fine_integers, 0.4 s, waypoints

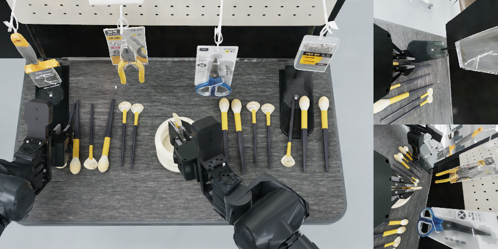R 545 32 143, 77 48 -42, 48 -87 -12, 7. L 571 299 28, 70 -6 -71, -8 -100 0, 16. Camera 132 -9 1143, 39 2 -92, 5 -100 0
54474,3178,14274,-23229,-5080,-14285,701,57088,29858,2821,28713,-1188,11813,1650

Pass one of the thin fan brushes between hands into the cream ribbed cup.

54421,3256,14260,-23266,-5034,-14169,3620,57034,29800,1884,28722,-1399,11656,0
